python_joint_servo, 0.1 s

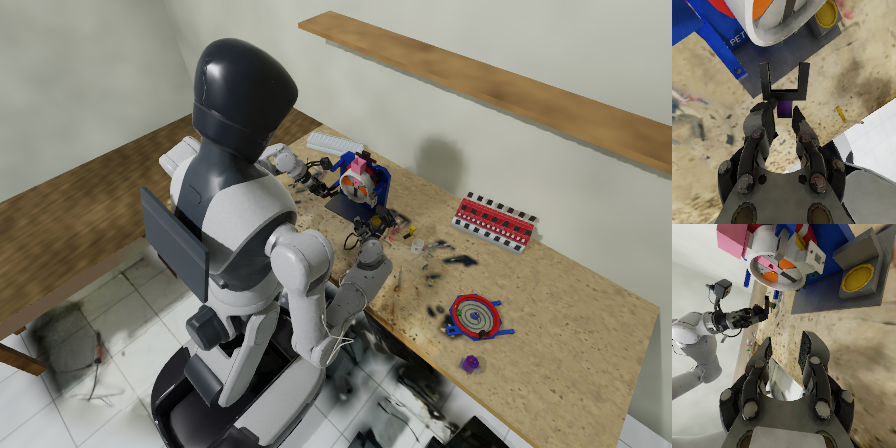R joints -97 -71 91 -115 -15 -5 51, 394 -113 187, 59 75 -29, 26 -52 -82, 38. L joints 67 -58 -62 -109 43 7 -68, 435 121 151, 41 -42 -81, -49 -85 19, 19. Camera -269 -590 1164, 47 43 -77, 67 -74 0
right.servo_j([-1.691, -1.234, 1.594, -1.999, -0.264, -0.079, 0.895])
right.gripper.move(0.038)
left.servo_j([1.163, -1.017, -1.088, -1.906, 0.752, 0.114, -1.179])
left.gripper.move(0.019)

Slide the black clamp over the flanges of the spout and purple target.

right.gripper.move(0.037)
left.servo_j([1.178, -1.061, -1.033, -1.938, 0.798, 0.146, -1.147])
left.gripper.move(0.000)
